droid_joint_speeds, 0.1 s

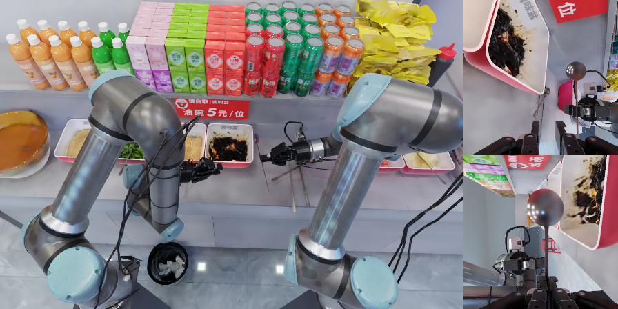R joints 70 -56 114 -74 -31 103, 444 -125 171, -17 98 -14, 3 -14 -99, 5. L joints 50 -40 142 -257 -115 105, 400 41 158, 35 -85 -39, 9 -39 92, 23. Camera -132 1 1052, 56 -1 -83, 2 -100 3

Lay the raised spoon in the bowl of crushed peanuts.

[0.00, 0.00, 0.00, 0.00, 0.00, 0.00, 1.00, -0.18, 0.15, -0.05, -0.29, 0.17, -0.14, 0.74]
